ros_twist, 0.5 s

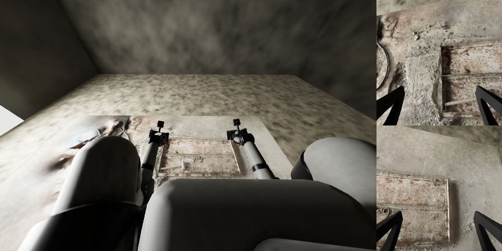R 587 -291 552, 74 -15 -66, 0 -97 22, 89. L 577 282 534, 71 15 -68, -1 -97 -22, 89. Base. Camera 65 59 1172, 69 1 -72, 1 -100 0

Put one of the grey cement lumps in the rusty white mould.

right_twist: {linear: {x: 0.000, y: 0.000, z: 0.000}, angular: {x: 0.00, y: 0.00, z: 0.00}}
right_gripper: {position: 0.087}
left_twist: {linear: {x: 0.000, y: 0.000, z: 0.000}, angular: {x: 0.00, y: 0.00, z: 0.00}}
left_gripper: {position: 0.088}
cmd_vel: {linear: {x: 0.015, y: 0.000}, angular: {z: 0.000}}
